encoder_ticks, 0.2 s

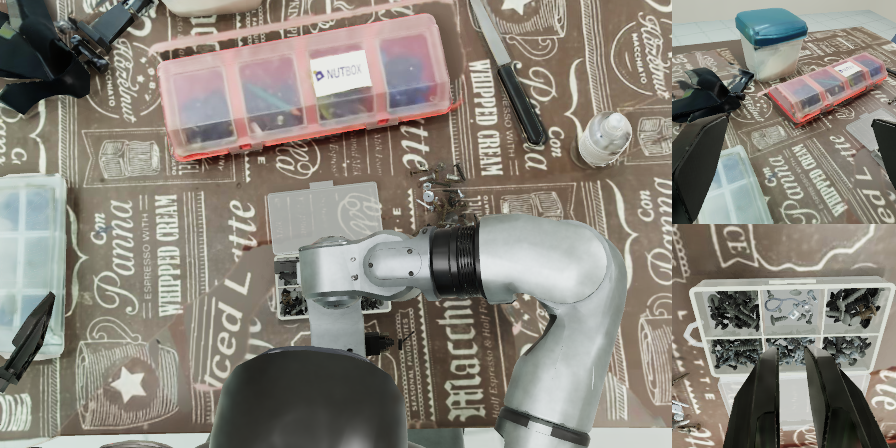R joints -106 -34 92 -19 -6 -2 72, 190 7 54, 2 0 -100, -12 99 0, 12. L joints 8 45 98 -45 -35 85 -83, 153 282 228, 90 -36 -26, -36 -93 4, 82. Camera 112 -1 923, 16 1 -99, 8 -100 0
842,1658,3092,1828,1976,2021,2864,12,2135,2558,3162,1540,1645,3015,1100,82

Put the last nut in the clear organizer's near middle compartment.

796,1549,3048,1822,2055,1910,2906,12,2135,2558,3162,1540,1645,3015,1100,82
